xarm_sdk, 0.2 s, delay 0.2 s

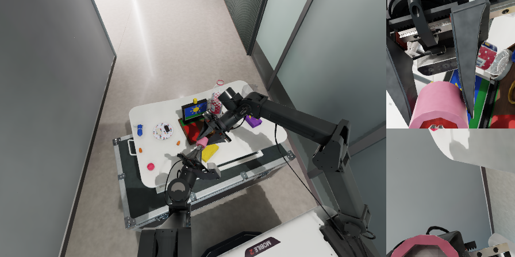R 427 58 152, -13 86 -50, -42 -51 -75, 38. L 404 81 151, 73 -68 4, -27 -35 -90, 0. Camera 142 209 709, 52 -20 -83, -37 -93 0
right.set_servo_cartesian([426.9, 58.3, 152.1, -123.6, 25.4, -7.1])
right.set_gripper_position(369)
left.set_servo_cartesian([404.0, 81.3, 150.5, -87.3, -26.3, -134.2])
left.set_gripper_position(0)

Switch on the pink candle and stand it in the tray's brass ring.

right.set_servo_cartesian([425.7, 59.4, 151.9, -123.7, 25.6, -6.8])
right.set_gripper_position(0)
left.set_servo_cartesian([412.2, 74.3, 150.2, -87.3, -26.1, -134.0])
